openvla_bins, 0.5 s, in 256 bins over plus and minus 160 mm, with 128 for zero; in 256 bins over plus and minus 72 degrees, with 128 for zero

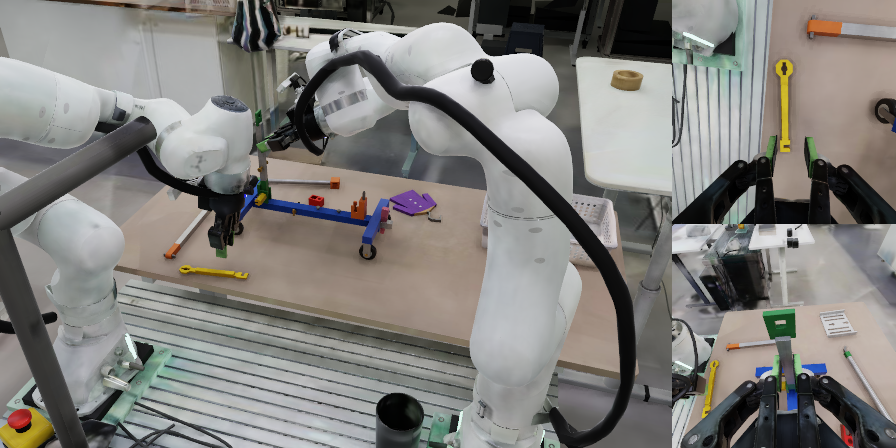R -163 -184 1377, -83 26 50, 30 -53 79, 14. L -240 47 1286, -15 77 62, 20 -59 78, 33. Camera 829, 0 -83 -55

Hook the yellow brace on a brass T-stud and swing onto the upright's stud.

128 128 128 128 128 128 0 117 136 131 123 124 127 100
